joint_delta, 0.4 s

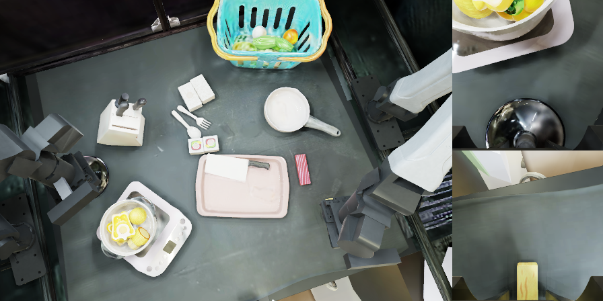R joints 45 93 49 -29 -11 -33, -195 -250 16, -33 8 -94, 25 97 0, 47. L joints 27 78 39 -54 16 98, 91 294 29, -26 -9 -96, -38 93 1, 46. Camera -116 -4 723, 21 -8 -97, -34 -94 0

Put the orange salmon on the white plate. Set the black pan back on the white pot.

R501501500501501500493 L500496497502502499492
